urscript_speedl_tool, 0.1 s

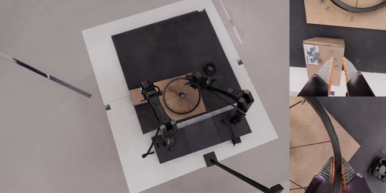R 385 1198 362, -14 92 38, 51 -26 82, 14. L 44 1147 216, 9 99 13, 32 9 -94, 18. Camera 1303, 0 98 19, 100 0 0

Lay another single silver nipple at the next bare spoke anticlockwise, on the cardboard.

speedl(in_tool([0.000, 0.000, 0.000, 0.00, 0.00, 0.00]), a=5) # right
rq_move(228) # right
speedl(in_tool([-0.130, -0.040, 0.013, -0.06, -0.21, -0.08]), a=5) # left
rq_move(202) # left
